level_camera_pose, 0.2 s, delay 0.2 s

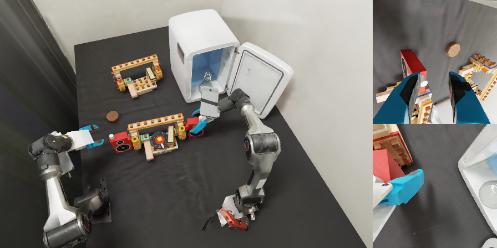R 51 954 570, -60 79 13, 15 -6 99, 84. L -370 840 441, 8 83 55, -40 -48 78, 45. Camera 1030, 1 86 51, 100 -1 0
R513739392440579513515494599084 L408710360508583555460452578045

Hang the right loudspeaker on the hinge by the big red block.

R512739393439578514516495599085 L408710360508583555460452578046
